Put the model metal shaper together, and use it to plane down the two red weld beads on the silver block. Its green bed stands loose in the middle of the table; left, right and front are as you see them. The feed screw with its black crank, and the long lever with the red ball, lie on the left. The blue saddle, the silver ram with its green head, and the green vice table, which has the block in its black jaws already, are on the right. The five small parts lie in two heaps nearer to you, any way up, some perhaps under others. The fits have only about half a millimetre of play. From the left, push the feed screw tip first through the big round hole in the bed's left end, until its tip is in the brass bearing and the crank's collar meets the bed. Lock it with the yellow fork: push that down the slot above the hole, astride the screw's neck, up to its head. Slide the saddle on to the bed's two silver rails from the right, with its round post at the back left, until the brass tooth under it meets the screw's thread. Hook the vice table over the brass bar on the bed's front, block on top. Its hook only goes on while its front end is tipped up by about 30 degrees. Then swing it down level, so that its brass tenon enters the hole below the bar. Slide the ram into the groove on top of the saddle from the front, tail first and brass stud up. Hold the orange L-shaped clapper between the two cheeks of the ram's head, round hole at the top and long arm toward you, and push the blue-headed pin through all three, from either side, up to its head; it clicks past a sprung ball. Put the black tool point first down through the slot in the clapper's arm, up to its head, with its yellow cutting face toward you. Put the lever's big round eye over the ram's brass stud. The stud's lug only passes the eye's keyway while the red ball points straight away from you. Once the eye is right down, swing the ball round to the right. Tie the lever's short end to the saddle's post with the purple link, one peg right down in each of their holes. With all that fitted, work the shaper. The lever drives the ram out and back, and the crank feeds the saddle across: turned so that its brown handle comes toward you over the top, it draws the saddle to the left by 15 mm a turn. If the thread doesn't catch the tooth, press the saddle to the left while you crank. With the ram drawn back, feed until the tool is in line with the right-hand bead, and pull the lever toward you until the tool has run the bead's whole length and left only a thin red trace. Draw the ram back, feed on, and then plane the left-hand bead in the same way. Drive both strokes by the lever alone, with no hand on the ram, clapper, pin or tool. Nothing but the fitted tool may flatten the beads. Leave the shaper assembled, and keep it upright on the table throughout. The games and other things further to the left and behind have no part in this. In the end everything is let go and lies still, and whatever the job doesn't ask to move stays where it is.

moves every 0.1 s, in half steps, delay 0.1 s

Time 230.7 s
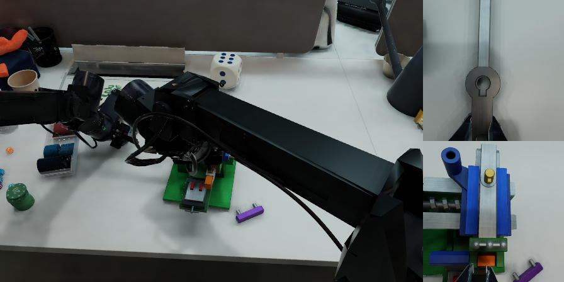C547 R500613355522579557597485482014 L445652397525585547588500452016

R510478499506498494490
R510478499506498494490
R510482499504500494490
R508482502506500496490
